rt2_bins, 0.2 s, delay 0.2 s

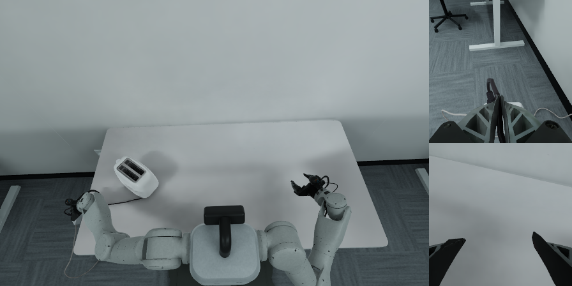R 363 -408 181, 77 30 -56, 38 -92 4, 82. L 289 824 36, 11 77 -63, 99 -15 0, 6. Camera -137 18 1308, 55 0 -84, -3 -100 -2

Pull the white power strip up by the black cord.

0 128 128 128 128 128 128 0 127 128 129 128 128 128 255
